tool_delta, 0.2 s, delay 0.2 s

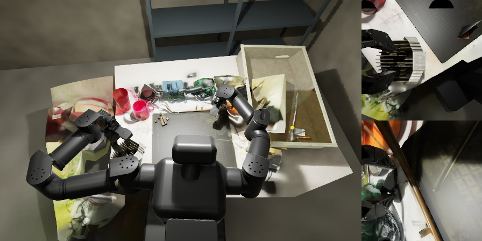R 270 1263 829, 17 90 39, -91 -1 41, 61. L -315 1102 435, 10 99 -8, -55 -1 -83, 49. Camera 1275, 0 88 47, 100 0 0

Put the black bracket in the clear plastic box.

R517499491500500500470 L500500500500500500500
